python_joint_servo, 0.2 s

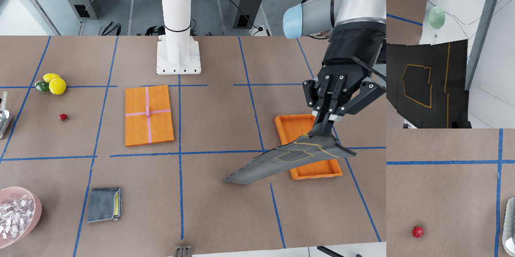R joints 83 -97 105 -92 141 9, 438 -711 219, -5 12 -99, -2 -99 -12, 88. L joints -67 -126 -110 -108 -103 -156, 714 275 523, 76 -20 -61, 65 23 73, 12. Camera 848 4 825, -42 6 -91, 5 100 4
right.servo_j([1.451, -1.689, 1.834, -1.603, 2.455, 0.160])
right.gripper.move(0.088)
left.servo_j([-1.167, -2.206, -1.918, -1.879, -1.792, -2.720])
left.gripper.move(0.012)

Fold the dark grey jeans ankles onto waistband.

left.servo_j([-1.053, -2.064, -2.044, -1.910, -1.681, -2.746])
left.gripper.move(0.000)
